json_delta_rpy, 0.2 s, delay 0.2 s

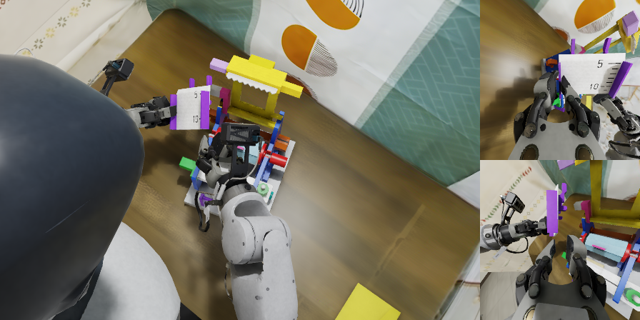R 373 43 229, 52 79 -33, 60 -61 -51, 20. L 396 163 189, 78 -38 -50, 11 -70 70, 4. Camera 113 -203 1105, 28 19 -94, 55 -83 0

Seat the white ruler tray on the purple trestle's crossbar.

{"left": {"position": {"x": 0.9, "y": -5.1, "z": 0.6}, "rotation": {"roll": -1.2, "pitch": -0.5, "yaw": 0.1}, "grip": 0.00}}
